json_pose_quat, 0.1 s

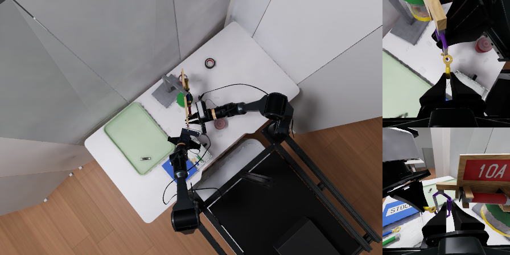R 332 36 160, 44 86 -26, 89 -46 0, 10. L 281 88 136, 30 -42 -86, -81 -59 0, 9. Camera 179 144 1284, 10 -9 -99, -65 -76 0
{"right": {"position": [0.332, 0.036, 0.160], "rotation": [0.317, -0.676, -0.414, -0.521], "gripper": 0.010}, "left": {"position": [0.281, 0.088, 0.136], "rotation": [0.121, 0.858, -0.439, 0.237], "gripper": 0.009}}

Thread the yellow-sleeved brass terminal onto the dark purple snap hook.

{"right": {"rotation": [0.317, -0.676, -0.414, -0.520], "gripper": 0.000}, "left": {"position": [0.285, 0.086, 0.134], "rotation": [0.120, 0.857, -0.437, 0.245], "gripper": 0.000}}
